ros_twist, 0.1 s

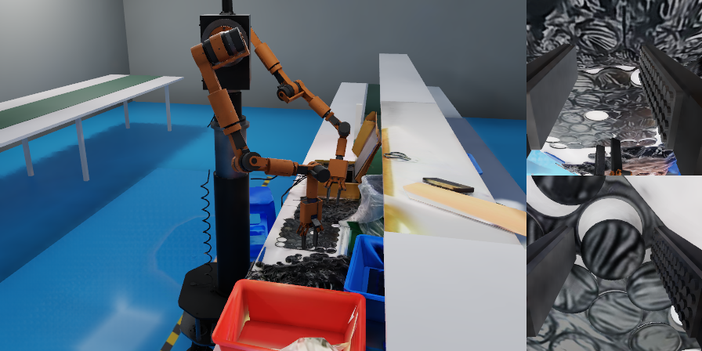R 319 -258 13, -1 0 -100, -88 -48 1, 45. L 451 41 77, -19 -46 -87, 92 -39 1, 37. Base. Camera 127 -1903 909, 0 94 -34, 100 0 0

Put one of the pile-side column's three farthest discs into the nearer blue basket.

right_twist: {linear: {x: 0.000, y: 0.000, z: 0.000}, angular: {x: 0.00, y: 0.00, z: 0.00}}
right_gripper: {position: 0.046}
left_twist: {linear: {x: 0.000, y: 0.000, z: 0.000}, angular: {x: 0.00, y: 0.00, z: 0.00}}
left_gripper: {position: 0.038}
cmd_vel: {linear: {x: 0.000, y: 0.000}, angular: {z: 0.00}}
